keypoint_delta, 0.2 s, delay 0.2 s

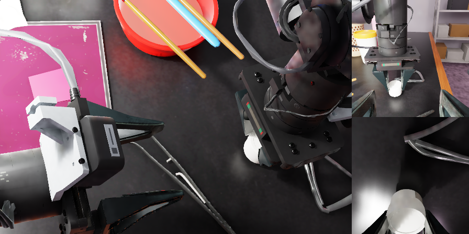R 231 678 302, -2 100 1, 40 2 -92, 33. L 104 583 233, 96 1 27, 27 -1 -96, 61. Camera 713, 18 89 42, 98 -20 0

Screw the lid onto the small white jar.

R502507499505502486496500507 L500500500501500496499500504
